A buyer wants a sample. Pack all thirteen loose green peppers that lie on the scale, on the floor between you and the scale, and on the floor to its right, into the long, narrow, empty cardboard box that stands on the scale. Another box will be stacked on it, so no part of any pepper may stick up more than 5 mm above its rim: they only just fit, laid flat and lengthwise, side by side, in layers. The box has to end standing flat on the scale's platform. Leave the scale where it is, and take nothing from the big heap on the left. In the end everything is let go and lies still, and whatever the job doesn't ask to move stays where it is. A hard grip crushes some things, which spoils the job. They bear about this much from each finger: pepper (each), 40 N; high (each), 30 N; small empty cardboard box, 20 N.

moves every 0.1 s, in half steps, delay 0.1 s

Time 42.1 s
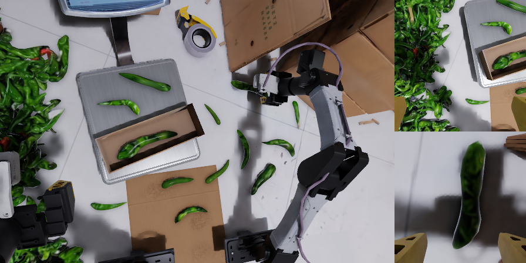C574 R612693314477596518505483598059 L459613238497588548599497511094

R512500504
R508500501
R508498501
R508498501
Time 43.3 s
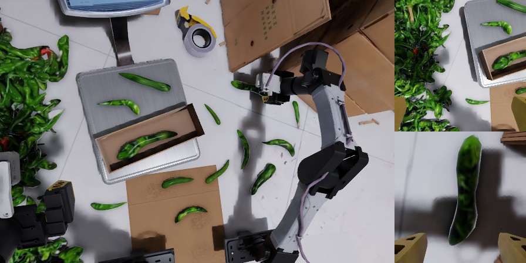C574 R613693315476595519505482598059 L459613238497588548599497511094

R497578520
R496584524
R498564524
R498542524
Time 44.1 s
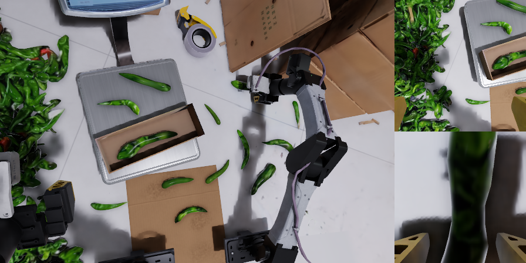C574 R614711319476595518505483598054 L459613238497588548599497511094

R496502501500500500492
R496502501500500500492
R496502501500500500492
R496502501500500500492
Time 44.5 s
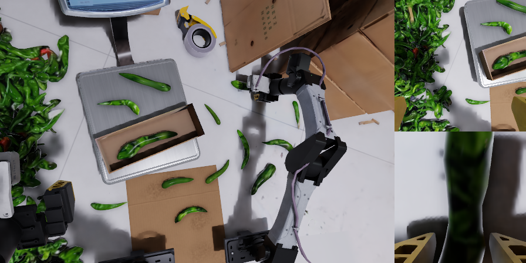C574 R614711319476595518505483598043 L459613238497588548599497511094

R498502502500500500492
R498500502500500500492
R498500502500500500492
R498498502500500500492
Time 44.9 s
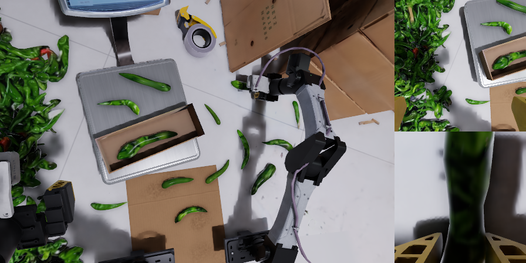C574 R614711319476595518505483598031 L459613238497588548599497511094

R498498502500500500492
R498498502500500500492
R498500502500500500492
R498502500500500500492
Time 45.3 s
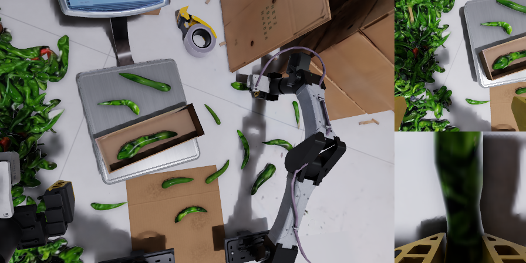C574 R614711320476595519505482598026 L459613238497588548599497511094

R496500499500500500495
R496500497500500500495
R496464485498500500506
R496428473
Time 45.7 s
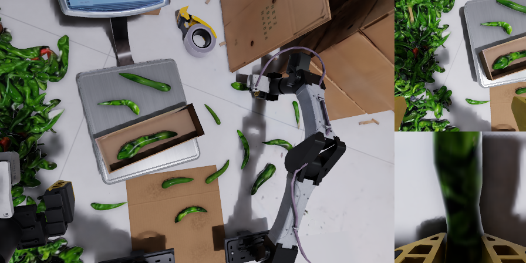C574 R614711320476595518505482598025 L459613238497588548599497511094

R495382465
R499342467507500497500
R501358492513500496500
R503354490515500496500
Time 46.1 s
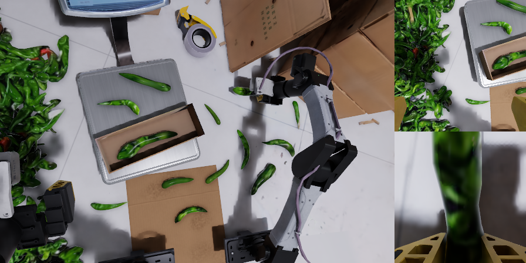C574 R613700313475596514505487599023 L459613238497588548599497511094

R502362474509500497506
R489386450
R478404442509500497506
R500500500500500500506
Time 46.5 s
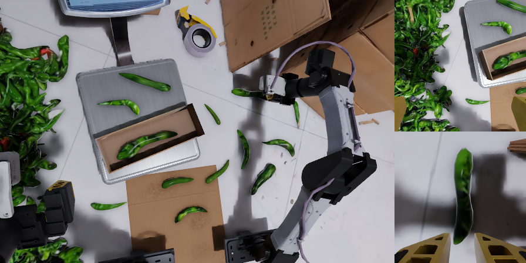C574 R612684308475596515505486599018 L459613238497588548599497511094

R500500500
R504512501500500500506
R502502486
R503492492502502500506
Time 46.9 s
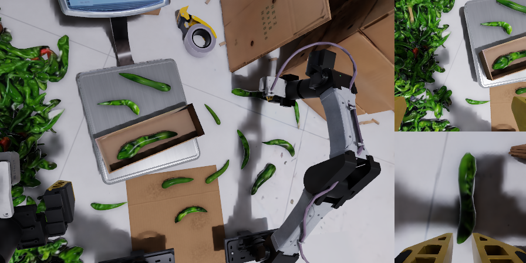C574 R611684307475596514504487599014 L459613238497588548599497511094

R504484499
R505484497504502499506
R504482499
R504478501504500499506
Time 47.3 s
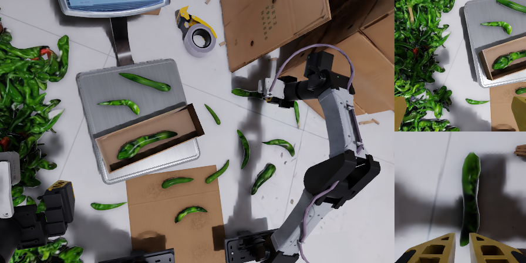C574 R611686306474596513504488599010 L459613238497588548599497511094

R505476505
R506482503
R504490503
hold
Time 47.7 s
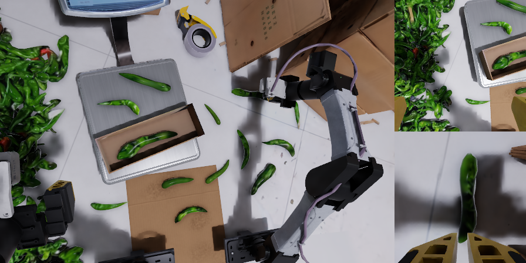C574 R611683307475596515504486599007 L459613238497588548599497511094

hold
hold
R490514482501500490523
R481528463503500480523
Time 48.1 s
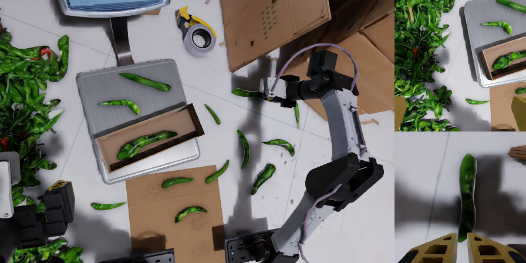C574 R611683307475596516504485599012 L459613238497588548599497511094

R486550474498500473537
R490566502497500469526
R498564516496502475512
R508586515492504474500
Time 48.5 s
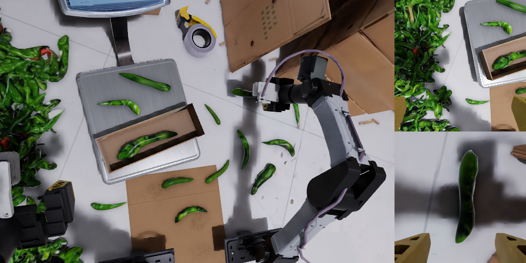C574 R609685307486597521500478598054 L459613238497588548599497511094

R511610522490506472500
R509604522490504474500
R504588515490504482500
R506568517496504489500
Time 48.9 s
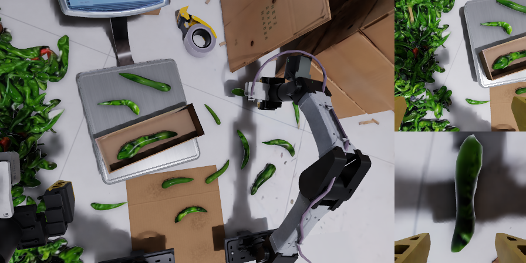C574 R609696309496598519499481598054 L459613238497588548599497511094

R507566521497504491500
R504574517495502495500
R502576510495502495500
R501572506495502495500
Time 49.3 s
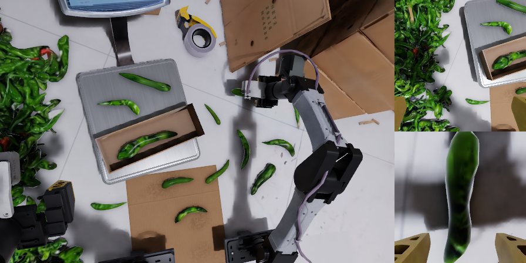C574 R610701312498598520499480598054 L459613238497588548599497511094

R499562506495502495495
R499556504494502497495
R499548504494502497492
R500544502494502497492
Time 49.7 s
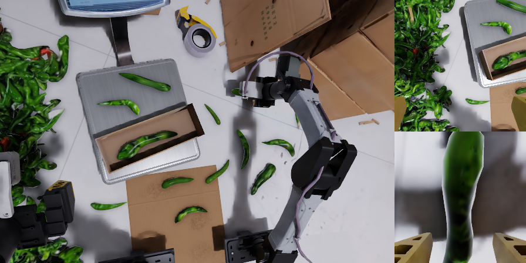C574 R610705313499598520499480598049 L459613238497588548599497511094

R498540500496502497492
R498540498494502497492
R499542496494502497492
R499542494492502497492
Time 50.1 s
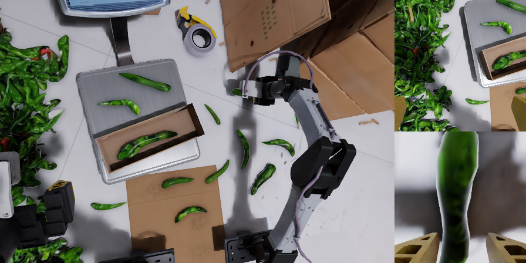C574 R610706314499598520499480598037 L459613238497588548599497511094

R499536494494502497492
R498522498496500497492
R497504504500500498492
R497498506502500498492
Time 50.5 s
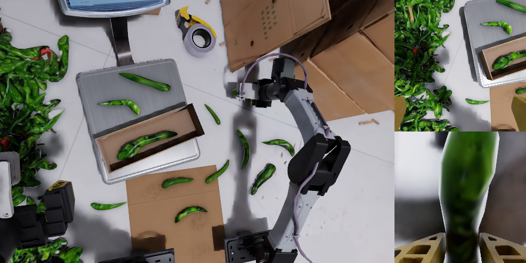C574 R610711313500599517499483599026 L459613238497588548599497511094

R499498504502500500492
R500498502500500500492
R500498500500500500492
R500500500500500500495
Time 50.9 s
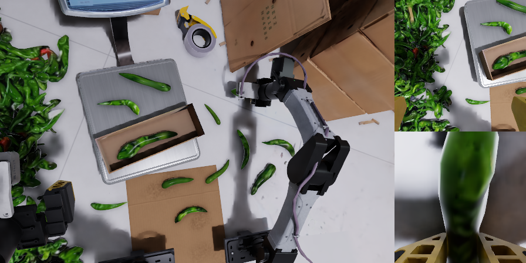C574 R610711313500598518499482598022 L459613238497588548599497511094

R501502496500500500506
R500464486
R498428473
R498386461
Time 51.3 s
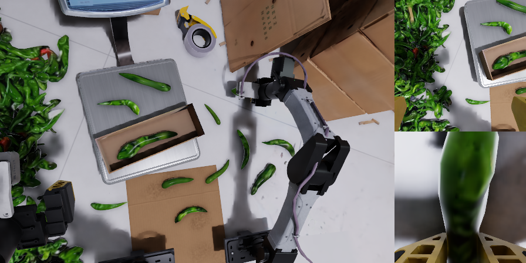C574 R610710313500599517499483599022 L459613238497588548599497511094

R497342463
R498318471510500499500
R498318469510500499500
R483370451506490501500
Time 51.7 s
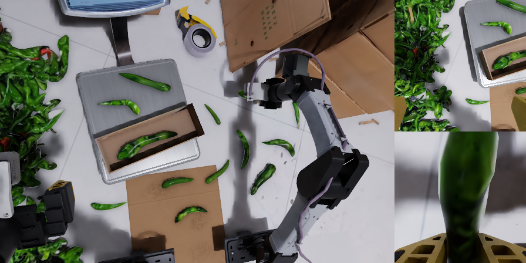C574 R610691306500599515499485599022 L459613238497588548599497511094

R470412443506482501500
R461444434502476502500
R447452437501468504500
R438446444501466506500
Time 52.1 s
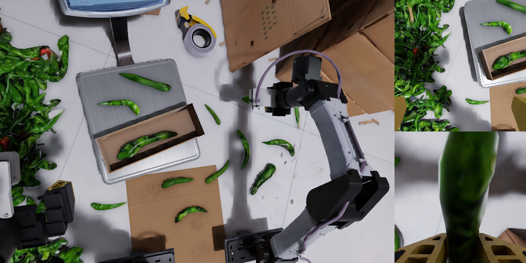C574 R606679298500599514493486599022 L459613238497588548599497511094

R436442454503466507500
R420430468503462509500
R409424476503460509500
R396416495504456511500
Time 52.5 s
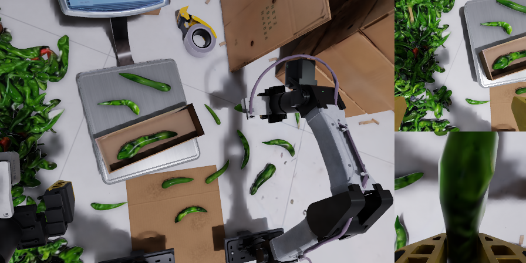C574 R596673292496599511478488597022 L459613238497588548599497511094

R390402516510454512500
R427426517511468510500
R462468511505480509500
R490502497497490506500
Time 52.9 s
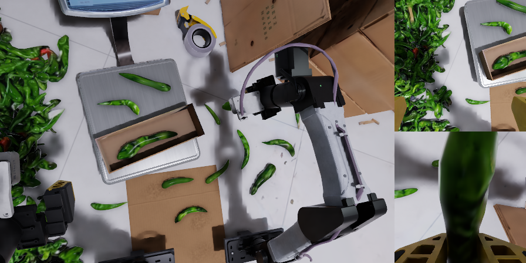C574 R581660294491599514460483590022 L459613238497588548599497511094

R499506496497494504500
R499500496497496504500
R499500494497496504500
hold
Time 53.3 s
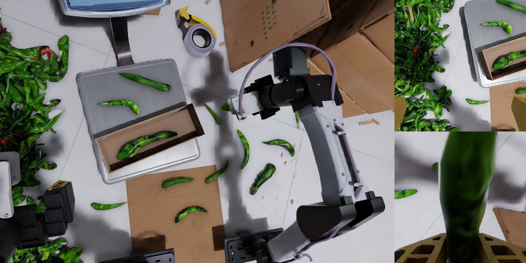C574 R580661293490599513458484589022 L459613238497588548599497511094

hold
hold
hold
hold
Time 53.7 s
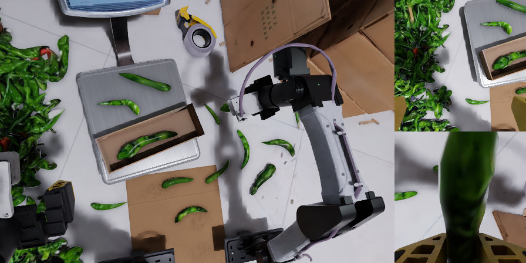C574 R579661293488599513457484589022 L459613238497588548599497511094

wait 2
R473498488496502501500
R445496476491502503500
R427494471491504505500
R409492472491504507500
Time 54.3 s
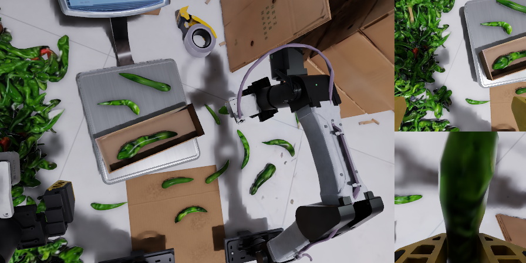C574 R576661290488599509456487589022 L459613238497588548599497511094

R407490472491508509500
R413490475491510507500
R413494473491510507500
R411496473489510506500
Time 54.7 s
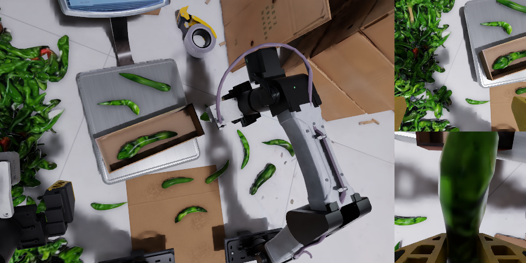C574 R562659285486599504456490589022 L459613238497588548599497511094

R413496471489510506500
R411498471489510506500
R411496471489510506500
R411496471489510506500
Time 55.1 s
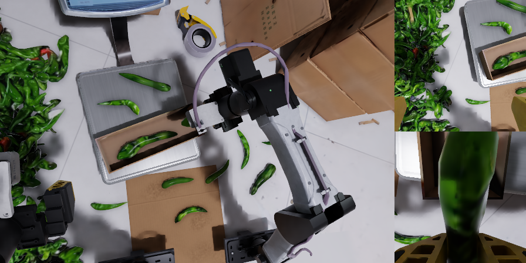C574 R549659280484599498458495590022 L459613238497588548599497511094

R411498471491510509500
R410500468490510511500
R412500467490510511500
R425526473491510507500
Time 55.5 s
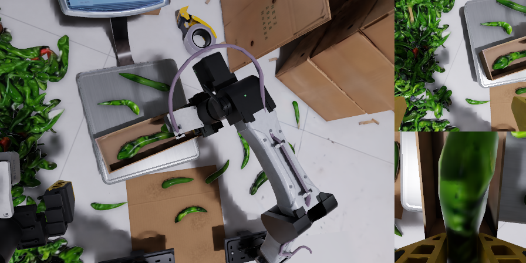C574 R535658275480598494459497591022 L459613238497588548599497511094

R439552477490508501500
R460554484490508499500
R480572483491506495500
R492582487492506497500
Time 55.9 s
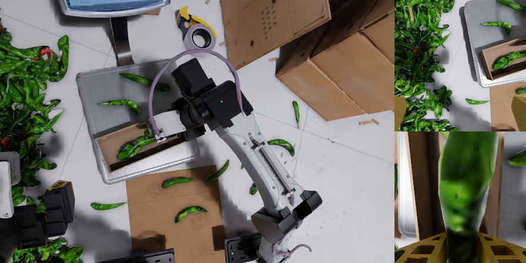C574 R527663273478597492461498592022 L459613238497588548599497511094

R498580486493504495500
R501568482493504495500
R498554486494502497500
R500550484494502497500
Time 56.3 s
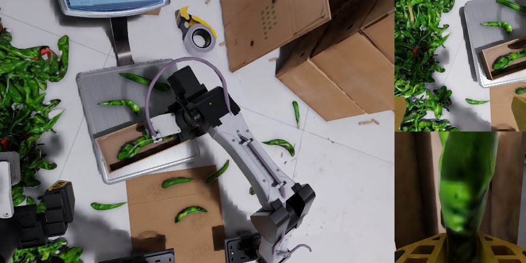C574 R526674273478597491462499592022 L459613238497588548599497511094

R500544486494502497500
R500540486494502497500
R498536486494502497500
R500536486494502497500
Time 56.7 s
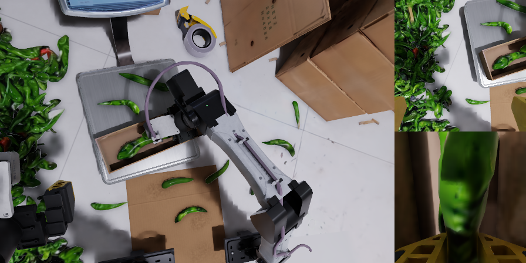C574 R526678273478597491462499592022 L459613238497588548599497511094

R500532486494502497514
R500526486494502497508
R500522486494502497500
R498522488494502497500
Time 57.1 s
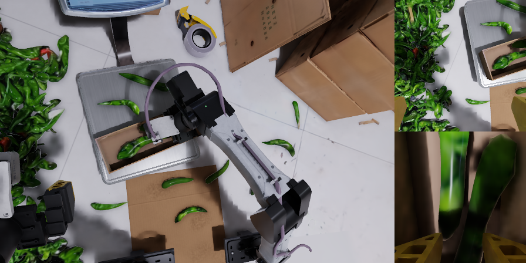C574 R526679273478597491462499592032 L459613238497588548599497511094

R498522488494502497500
R498518488494502497500
R498510490
R494482497
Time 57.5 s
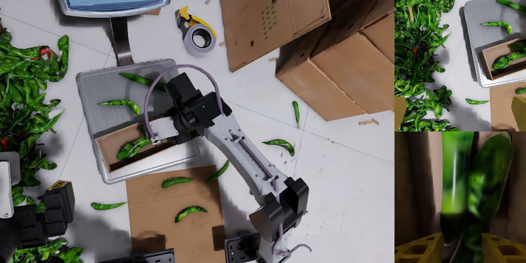C574 R526682271479597490462502593031 L459613238497588548599497511094

R493458503
R493428509
R487406516507500505500
R487394520511500508500
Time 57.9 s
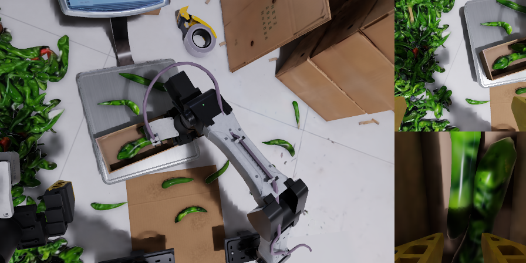C574 R527677270481597486463506593031 L459613238497588548599497511094

R487392516513500508500
R489420517511500508500
R490450513509500505500
R495472509507500505500
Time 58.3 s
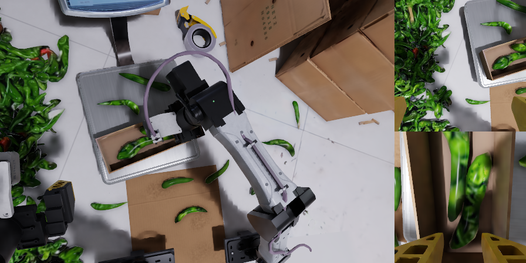C574 R526665271479597488463503593031 L459613238497588548599497511094

R495478507506500503500
R497480508
R497480508506500503500
R497482508506500503500
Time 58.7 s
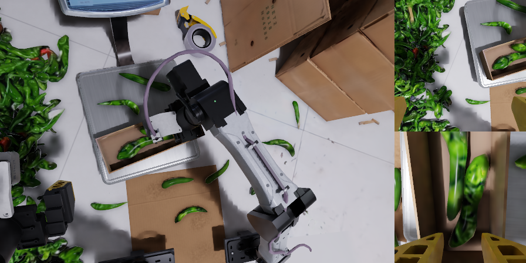C574 R525664272479597489463502593031 L459613238497588548599497511094

R499488504
R499488504
R499490504
R500492502
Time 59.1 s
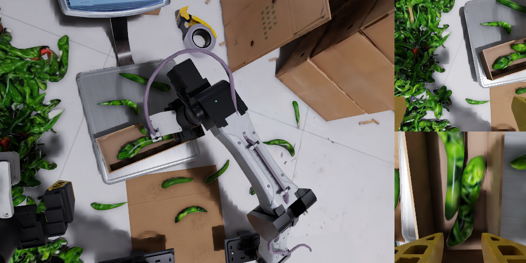C574 R525663272478597490463501593031 L459613238497588548599497511094

R500494502
R502496500
R502496500
R502496500
R502496500
R502496500
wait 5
R529496494500506498500 L510512516499510506495
R559496487499512496500 L520522529497518510495
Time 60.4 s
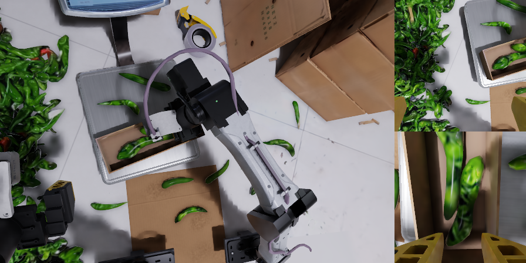C574 R525662272478597490463501593031 L459613239497588548599498510093

R582496480497518493500 L529534537494526513500
R595494484499524492504 L529536535492528515495
R599500486498526490500 L528536532491530517495
R596506482498524490500 L526536532491528519500
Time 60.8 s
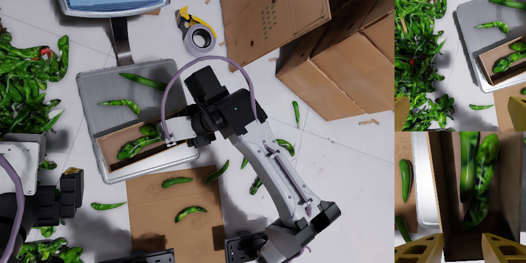C574 R536660268480598491470502595032 L463617246498588548600503498086

R594508482498524490500 L525538534491530519495
R596508480496524489500 L525542534489530519495
R596508482497524491500 L525542534489530519500
R596508480497524491506 L523548536489530517500
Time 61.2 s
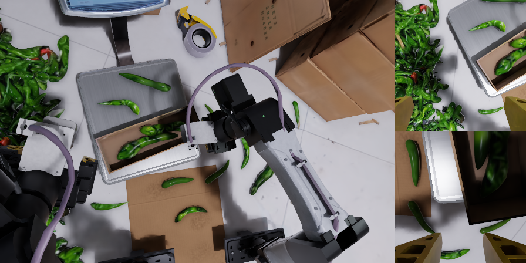C574 R550660265483598492481504598033 L469621252498588547598512482081

R596510478497524491506 L523552538487530516500
R592510477498522490500 L523552538487530516500
R592510477498524490500 L523552538487532516495
R594512478498524490500 L523550538487532518495
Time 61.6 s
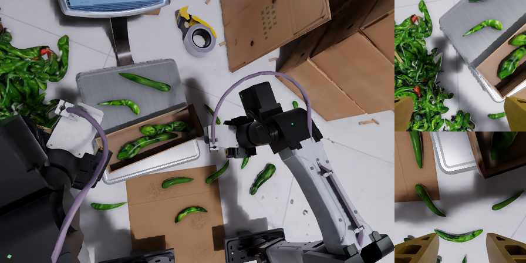C574 R564659262486599494493505600039 L473626259498589545592518467080

R594512478497524491500 L523548536489532519494
R595512476497522491507 L525550538489532519492
R593512473497522491507 L525552538489532517493
R591512475497520491500 L523552536489532517500
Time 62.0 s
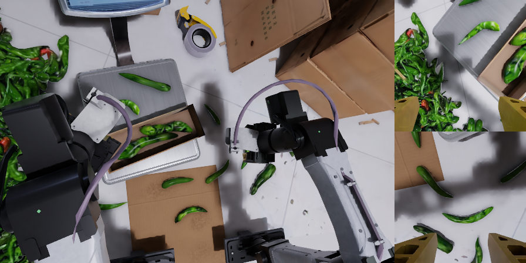C574 R578658259489599496507505600043 L478631266498590543584525452069

R591512475498518490500 L523552536487532516495
R593514473498518490500 L525550536487532518495
R591514471497516491500 L524548540489532517500
R591514471497516491500 L524540544493534517495
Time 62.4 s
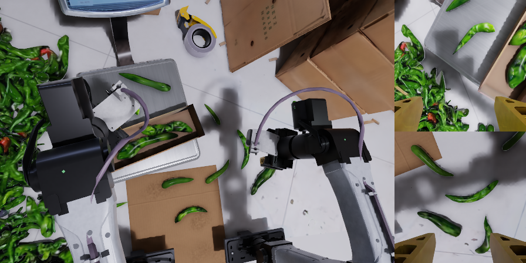C574 R592658256492600497520504598045 L483639272500592538573526437063

R591514471497516491500 L521532548497534518495
R587516471497516491500 L521526550499534518500
R590514469497516491500 L523522552499534518500
R590514469497516491500 L523524552499534518500
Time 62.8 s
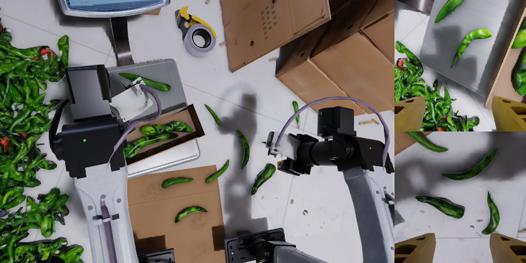C574 R607657253495600499532502595045 L487646278500594535560528425059

R588514469497516491500 L523524552499534518500
R558516476495508495500 L528532557497540520495
R527518482494500497500 L533536566497544522495
R508518485494496499500 L523528550497534518500
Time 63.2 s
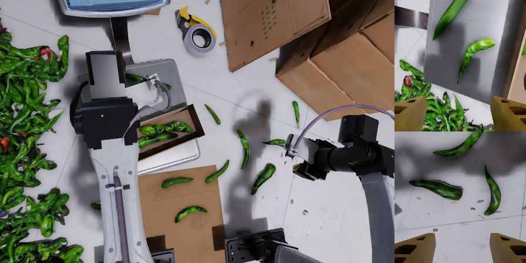C574 R618657251499600500541500591045 L492651286500594533544530415055

R506518487494498499500 L525530550497536518500
R506518487 L526530556499540518500
R504518486 L521522546500532514500
R505514491 L528534545496536516500
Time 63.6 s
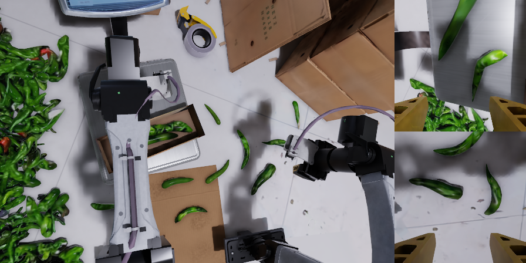C574 R619657250499600499540501591045 L497657294500595532526531408054

R505508495 L528536555495540518500
R505504497 L523526546498532514500
R500504498 L526534540496534514500
L523528538496532514500
